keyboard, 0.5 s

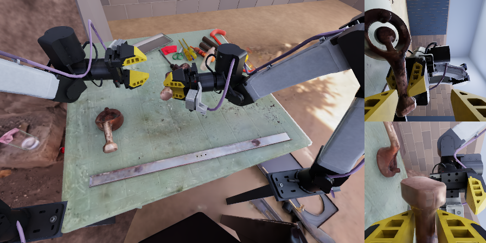R -24 330 330, -99 9 -12, -10 -99 8, 21. L -94 290 362, 99 2 16, 2 -100 -2, 55. Camera 481, 5 85 53, 100 -6 0

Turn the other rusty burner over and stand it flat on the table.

R> a1 x21 L> r1
